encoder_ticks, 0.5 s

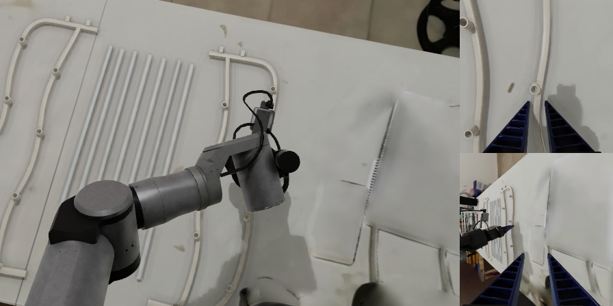R joints -26 -59 2 -64 -105 81 -101, 416 -345 201, 36 66 -66, -1 -71 -71, 36. L joints -58 20 -64 -64 35 66 28, 452 61 14, 35 3 -94, -1 -100 -3, 24. Camera 134 47 1162, 27 6 -96, 21 -98 0
1757,1376,2065,1324,857,2975,903,36,1389,2272,1317,1323,2449,2798,2369,24

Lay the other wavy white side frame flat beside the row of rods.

1757,1376,2065,1324,857,2975,903,36,1387,2281,1322,1297,2454,2816,2364,25
